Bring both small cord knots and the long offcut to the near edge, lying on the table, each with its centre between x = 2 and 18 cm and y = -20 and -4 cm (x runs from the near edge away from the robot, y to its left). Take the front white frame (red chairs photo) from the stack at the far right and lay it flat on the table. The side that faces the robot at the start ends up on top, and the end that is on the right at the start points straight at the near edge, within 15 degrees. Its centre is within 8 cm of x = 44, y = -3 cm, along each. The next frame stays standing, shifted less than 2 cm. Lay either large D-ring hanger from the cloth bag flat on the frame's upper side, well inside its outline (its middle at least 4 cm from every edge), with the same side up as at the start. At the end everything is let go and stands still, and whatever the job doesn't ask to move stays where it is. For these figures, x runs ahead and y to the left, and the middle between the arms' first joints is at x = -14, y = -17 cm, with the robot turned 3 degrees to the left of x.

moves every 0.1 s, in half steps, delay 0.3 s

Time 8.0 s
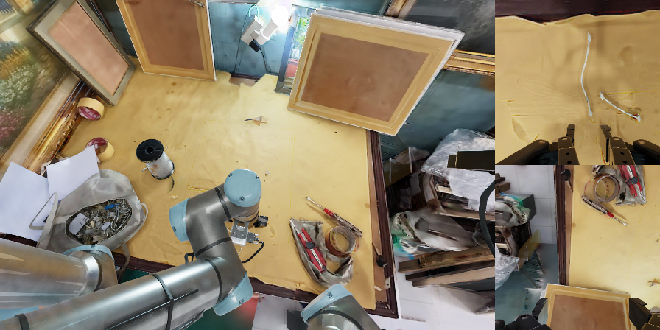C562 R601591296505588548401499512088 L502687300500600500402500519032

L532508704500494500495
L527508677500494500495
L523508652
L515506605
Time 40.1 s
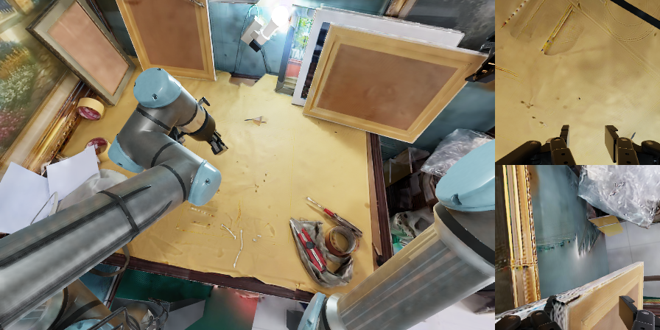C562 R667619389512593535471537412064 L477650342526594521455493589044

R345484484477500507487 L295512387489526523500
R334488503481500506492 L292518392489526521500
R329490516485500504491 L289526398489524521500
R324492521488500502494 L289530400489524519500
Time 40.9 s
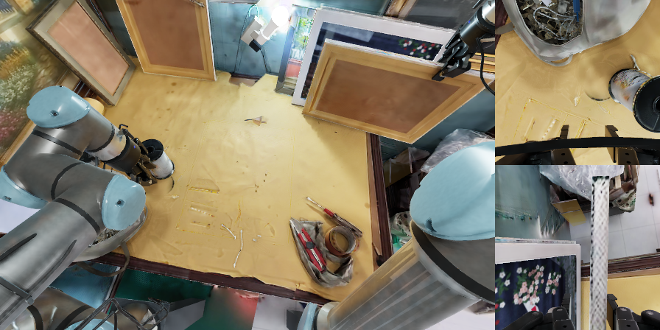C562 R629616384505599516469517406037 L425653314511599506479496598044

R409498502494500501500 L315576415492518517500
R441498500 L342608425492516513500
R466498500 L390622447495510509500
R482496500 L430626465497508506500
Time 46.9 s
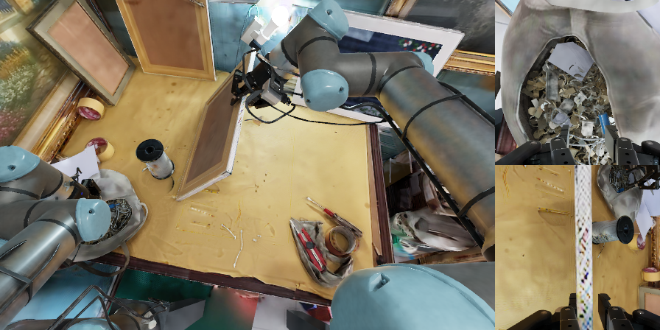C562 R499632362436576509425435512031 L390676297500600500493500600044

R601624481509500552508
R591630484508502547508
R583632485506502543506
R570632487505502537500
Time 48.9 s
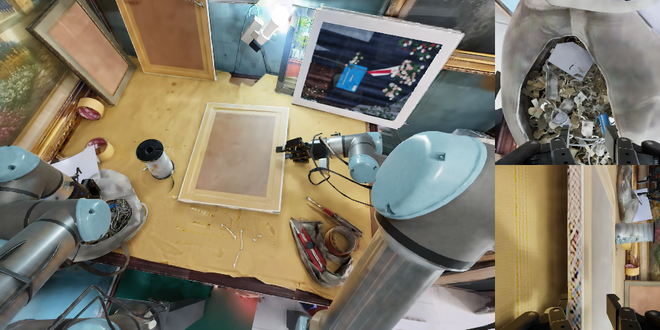C562 R532686357410542513458409506045 L390676297500600500493500600044

R537500493
R529498496
R521498497
R512498498
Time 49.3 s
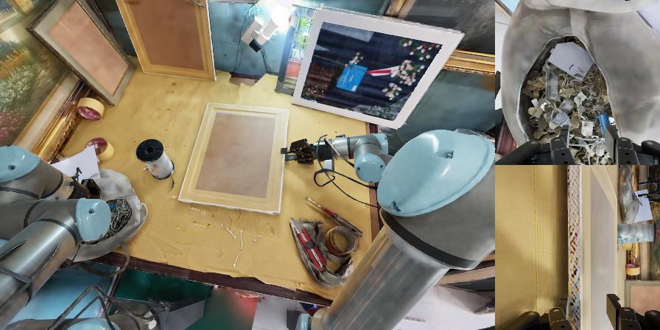C562 R536687356410542513459409506045 L390676297500600500493500600044

R506498499
R502500498
hold
hold
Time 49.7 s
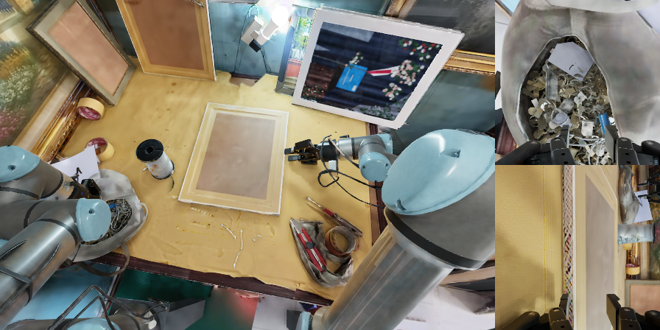C562 R539687356410542513459409506045 L390676297500600500493500600044

hold
R517482496 L499504496500510500488
R533466494 L497508490500520500488
R560432488 L496512481500532500488
R583402483 L495516475500542500490
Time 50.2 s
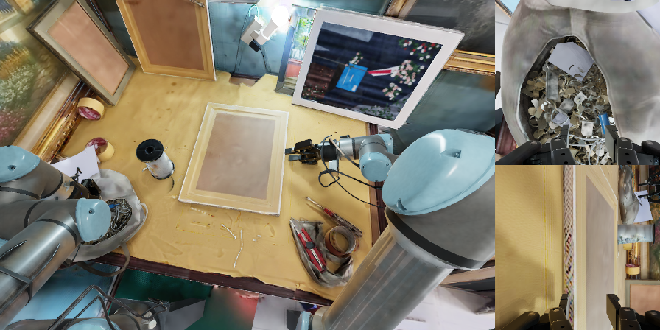C562 R539687356410542513458409506045 L390676297500600500493500600044

R596378476 L495518473500546500500
R603360471 L496518471500550500500
R590368471 L494520471500552500500
R578382474 L494520469500552500500
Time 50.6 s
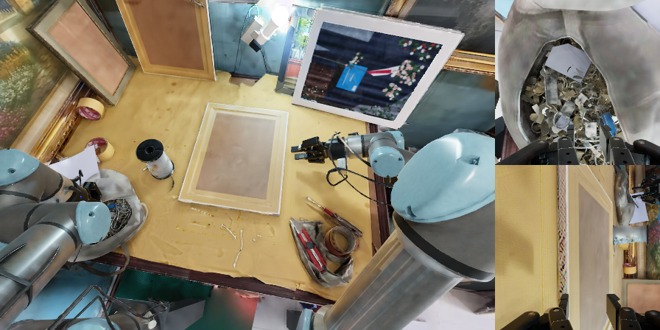C562 R548676354410542513458409506045 L389678295500600500509500600032

R553416481 L494520469500552500500
R534446488 L494520469500552500500
R517470492 L496518471500550500500
R508486497 L496518471500548500500
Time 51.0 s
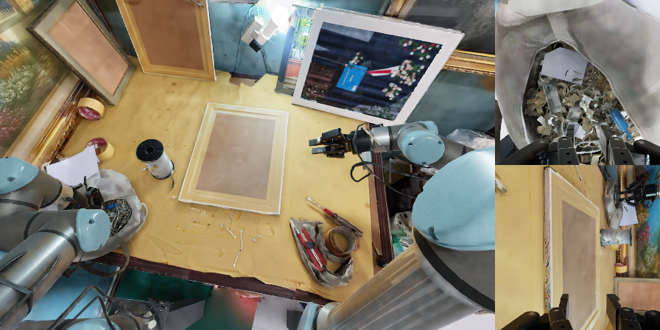C562 R558662351410542513458409506045 L388680292500600500531500595032

R504494499 L497514479500536500500
L498510486500524500500
L499506490498514500500
L499504494498508500500
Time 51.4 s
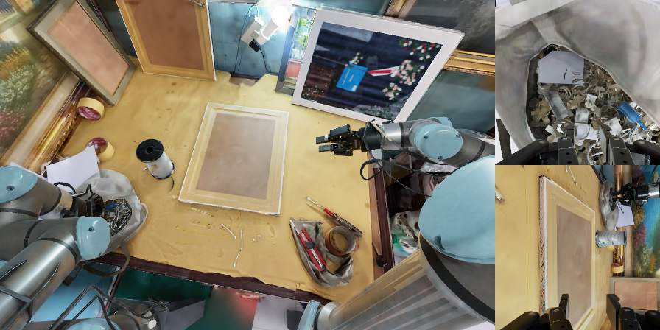C562 R559659350410542513459409506045 L388682289500600500548500588032

L499502496
L501502496
hold
hold
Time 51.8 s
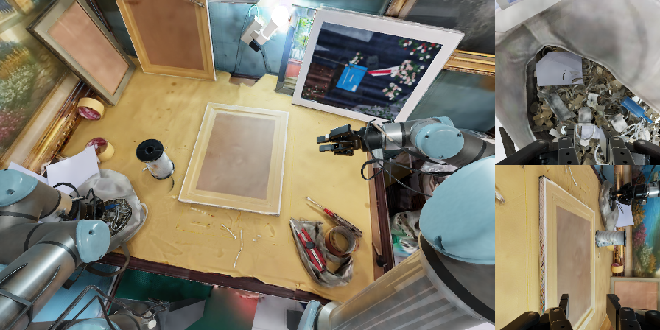C562 R560659350410542513458409506045 L388683288500600500552500585032

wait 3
L500504502
L500510502
L499514504
L500518502
L500518502
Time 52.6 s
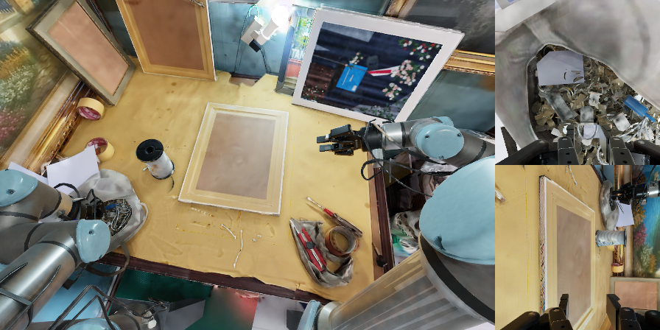C562 R560659350410542513458409506045 L388683288500600499553500585032

L500518500
L500512500
L498508500
L500504500
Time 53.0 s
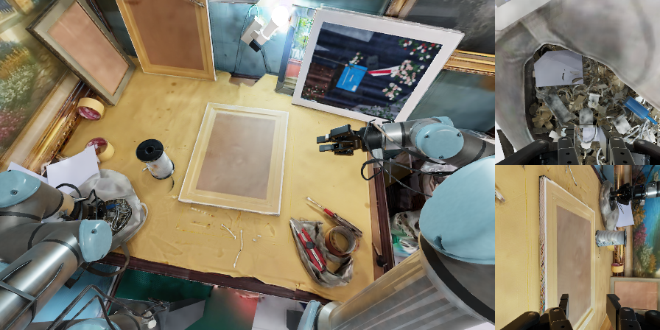C562 R560659350410542513458409506045 L388685288500600499553500585032

hold
hold
L498502500
L500502500502500500468
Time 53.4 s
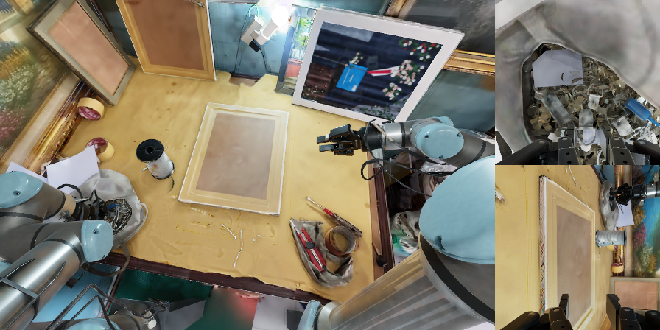C562 R559659350410542513458409506045 L388686288500600499553500585032

L500502498502500500468
L500500498500500500468
hold
L500498500500500500475
L500500500500500500475
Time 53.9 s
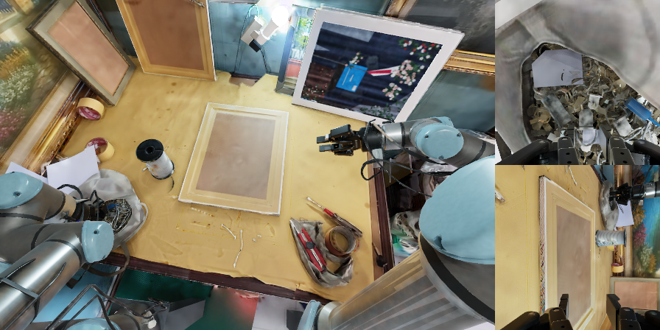C562 R559659350410542513458409506045 L388686288500600500553500585025

L500500500500500500475
L500500502
L500474502
L500448502
L513414506
L527390510
L576406524
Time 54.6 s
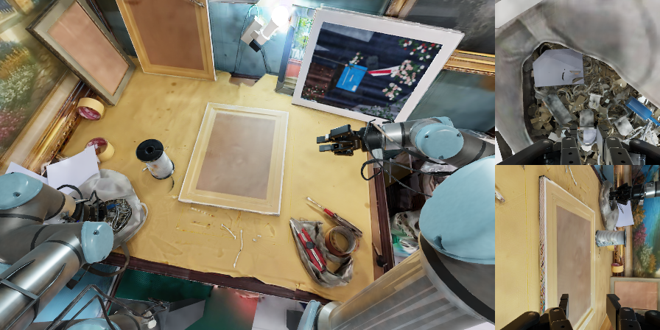C562 R559659350410542513458409506045 L388685288500600500553500585025

L618428538
L659458549
L684480558
L699494564
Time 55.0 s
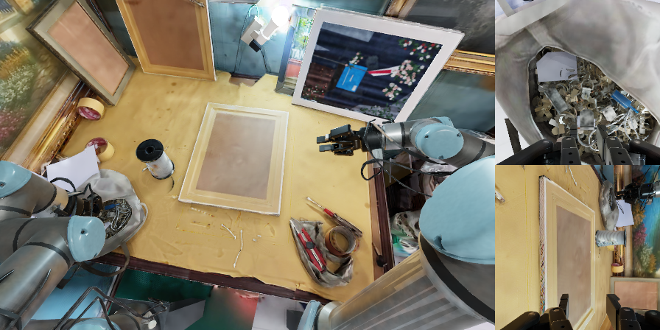C562 R559659350410542513458409506045 L395673291500600500553500585025

L705502569
L706508577
L705512585
L701516595
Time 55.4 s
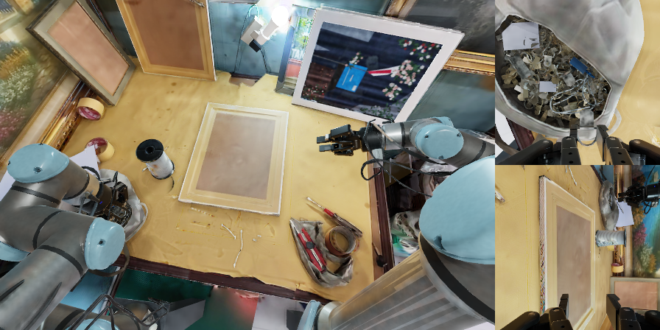C562 R559659350410542513458409506045 L418671298500600500553500585025

L698520604
L691524614
L686526623
L679528630
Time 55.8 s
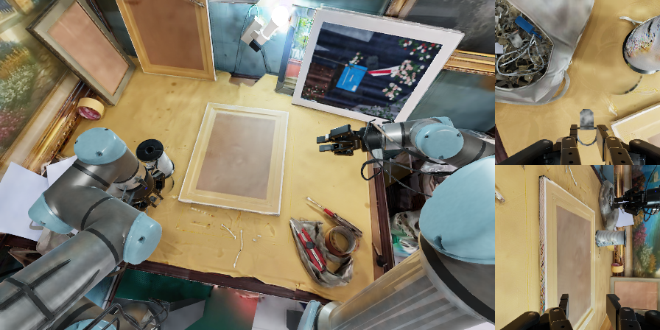C562 R559659350410542513458409506045 L441673310500600500553500585025

L674530634
L652538621
L631544606
L595556577
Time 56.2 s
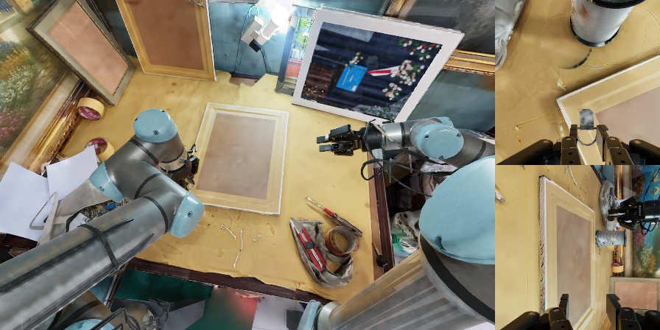C562 R559659350410542513458409506045 L460675323500600500553500585025

L566564551
L541570529
L522574515
L511558507
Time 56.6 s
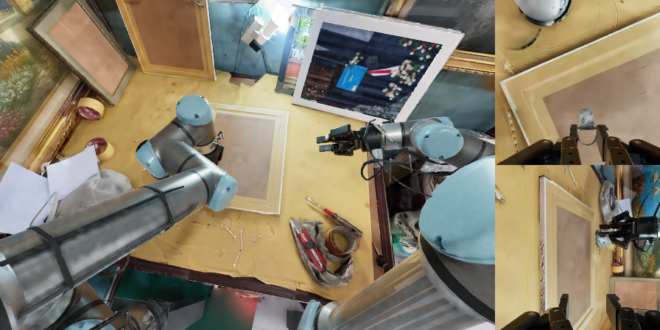C562 R559659350410542513458409506045 L475680335500600500553500585025

L506540503
L502526500500500502514
L502514500500500502512
L502508498500500502512
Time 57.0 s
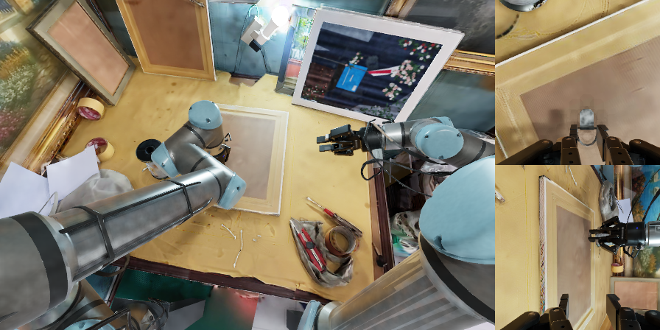C562 R559659350410542513458409506045 L477688337500600500553500585025

L502506500500500500512
L502502500500500500507
hold
hold
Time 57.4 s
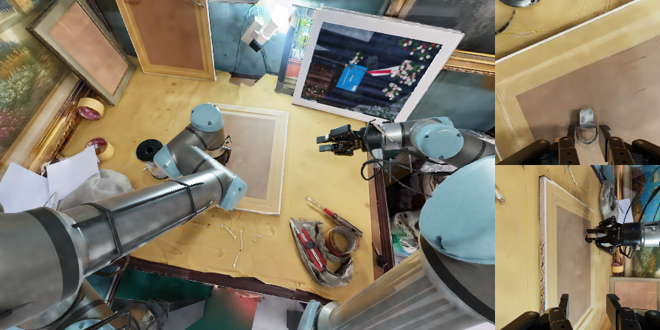C562 R559659350410542513458409506045 L477690337500600500553500585037

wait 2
L500476500
L500454500
L492412499
L484376500
L456354500
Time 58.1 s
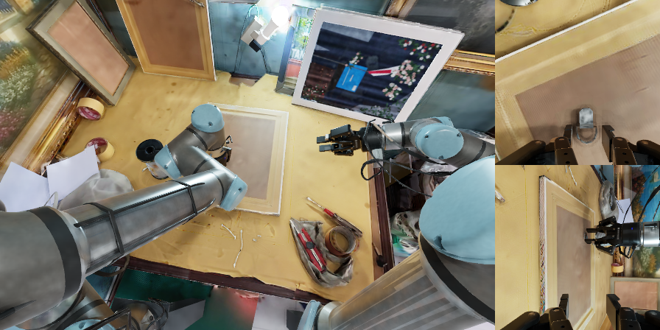C562 R559659350410542513458409506045 L477689337500600500553501585037

L427342501
L395348500
L369358499
L355372497
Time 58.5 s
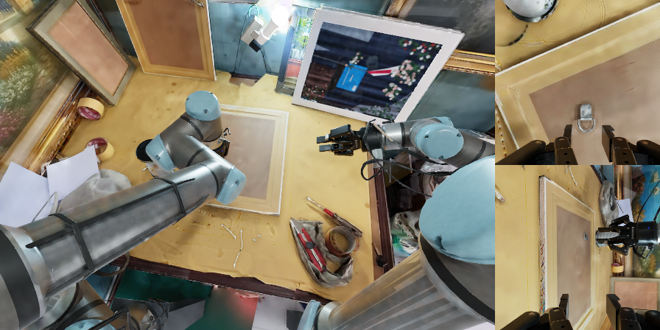C562 R559659350410542513458409506045 L473672337500600500553500585037

L349380498
L365400497
L381416497
L418442497
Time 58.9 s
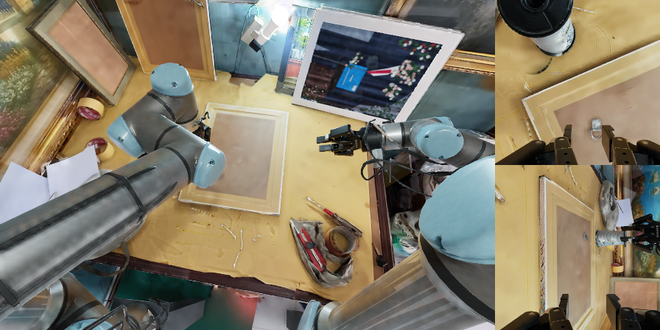C562 R559659350410542513458409506045 L457656337500600500553500585037

L446462499
L470478500
L484488500
L492492501
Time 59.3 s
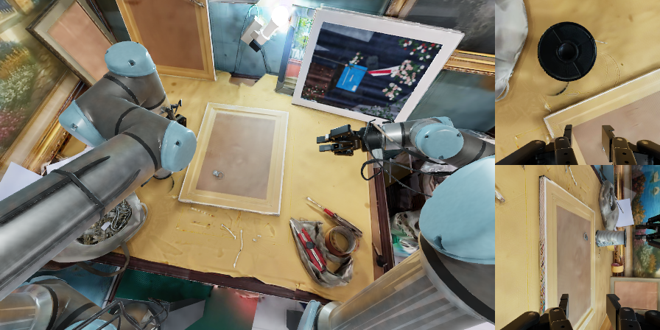C562 R559659350410542513458409506045 L447649337500600500553500585037

L496496499
L498496500
hold
hold
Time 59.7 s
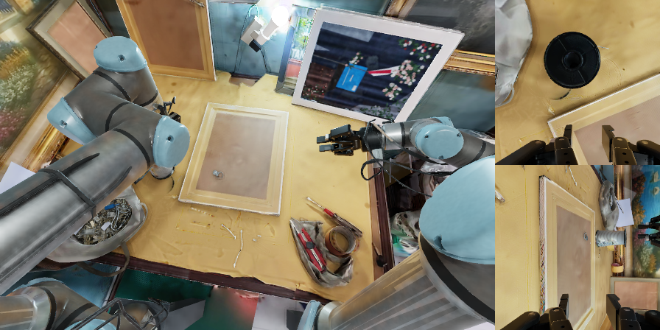C562 R559659350410542513458409506045 L445647337500600500553500585037

hold
hold
hold
hold
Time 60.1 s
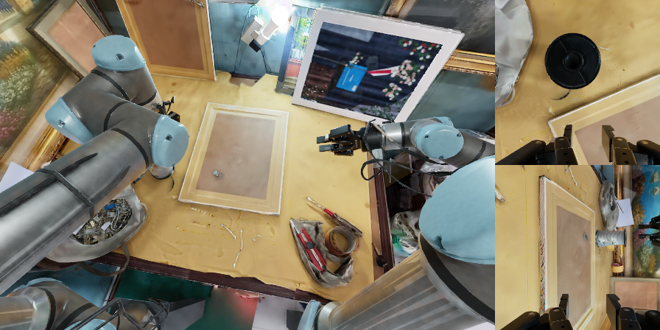C562 R559659350410542513458409506045 L445647337500600500553500585037

hold
hold
hold
hold
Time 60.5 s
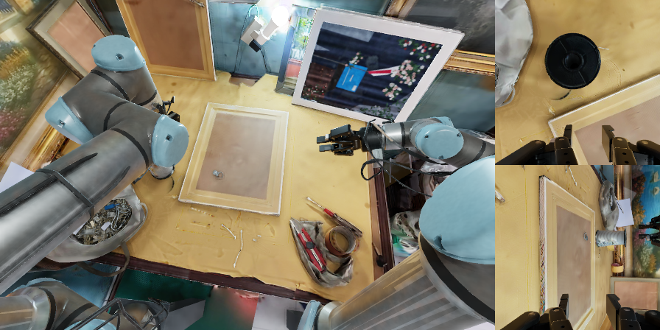C562 R559659350410542513458409506045 L445647337500600500553500585037

hold
hold
hold
hold
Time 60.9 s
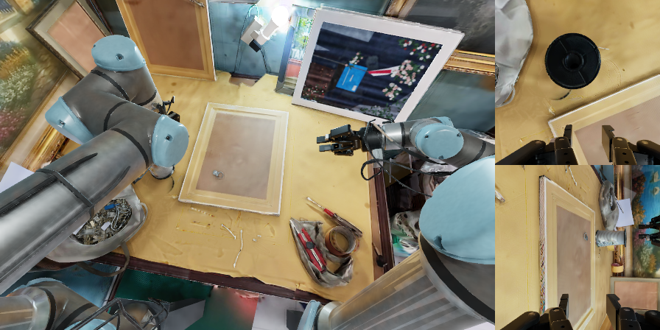C562 R559659350410542513458409506045 L445647337500600500552500585037

hold
hold
hold
hold
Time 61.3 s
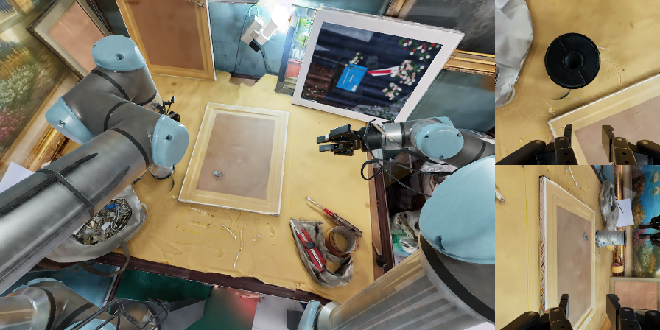C562 R559659350410542513458409506045 L445647337500600500553500585037

done
